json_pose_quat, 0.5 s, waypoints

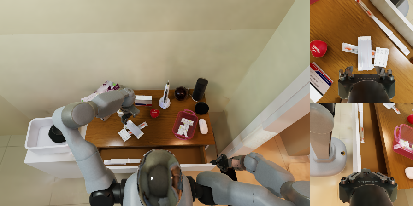R 178 -344 62, 26 46 -85, 96 -8 25, 0. L 464 151 97, 2 1 -100, -70 71 -1, 70. Camera -100 25 1240, 52 -3 -85, -5 -100 1
{"right": {"position": [0.178, -0.344, 0.062], "rotation": [0.077, -0.686, -0.674, -0.265], "gripper": 0.000}, "left": {"position": [0.464, 0.151, 0.097], "rotation": [0.013, -0.378, 0.926, 0.000], "gripper": 0.070}}

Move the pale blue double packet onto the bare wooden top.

{"right": {"rotation": [0.078, -0.686, -0.673, -0.266]}, "left": {"position": [0.449, 0.142, 0.031], "rotation": [0.054, -0.377, 0.924, 0.022], "gripper": 0.071}}
